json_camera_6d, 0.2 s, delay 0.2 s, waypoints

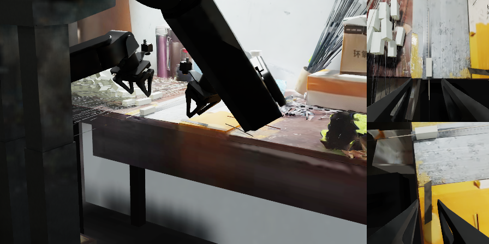R 31 -27 1426, -39 75 54, 65 -20 74, 38. L -126 -89 1503, 25 74 62, 83 16 -53, 59. Camera 384, 1 -97 -26
{"right": {"position": [0.031, -0.027, 1.426], "rotation": [-0.654, -0.636, 0.409, 0.649, -0.195, 0.735], "gripper": 0.038}, "left": {"position": [-0.126, -0.089, 1.503], "rotation": [0.492, -0.649, 0.580, 0.832, 0.156, -0.532], "gripper": 0.059}}

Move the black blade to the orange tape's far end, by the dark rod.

{"right": {"position": [0.033, -0.012, 1.432], "rotation": [-0.652, -0.635, 0.414, 0.653, -0.193, 0.732], "gripper": 0.039}, "left": {"position": [-0.127, -0.090, 1.502], "rotation": [0.488, -0.651, 0.582, 0.834, 0.152, -0.530], "gripper": 0.060}}
